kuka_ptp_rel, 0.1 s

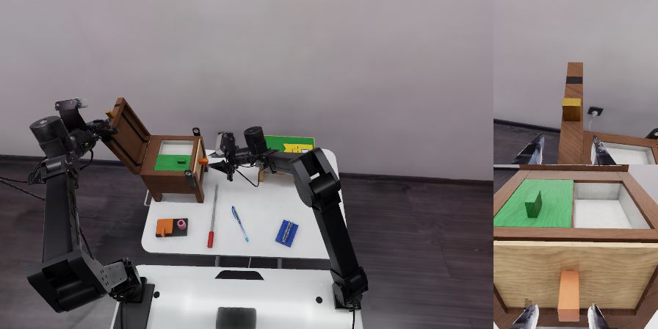R joints 32 134 88 17 -54 -26, 411 113 161, 1 96 -28, 100 0 2, 34. L joints 26 65 63 -19 28 -2, 374 387 393, 94 -7 -34, 0 -98 20, 34. Camera -185 -49 1007, 57 4 -82, 3 -100 -2

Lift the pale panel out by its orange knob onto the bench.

R: PTP_REL {A1 0.72, A2 1.04, A3 1.42, A4 -0.11, A5 0.37, A6 0.49}
R: GRIP(33.7)
L: GRIP(34.2)
